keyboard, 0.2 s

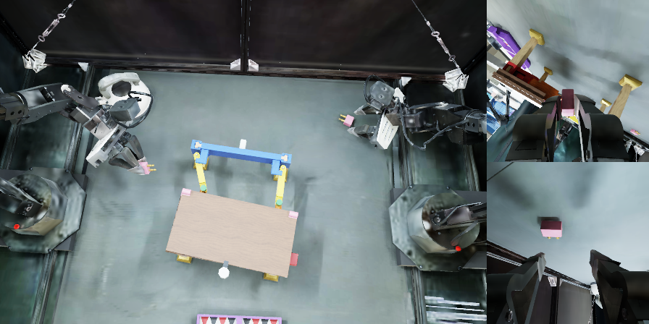R 301 873 433, -61 73 31, -43 3 -90, 47. L -216 805 280, 66 57 -48, 16 52 84, 14. Camera 924, 1 94 35, 100 -1 0

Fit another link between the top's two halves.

R> d2 f1 w1 L> x14
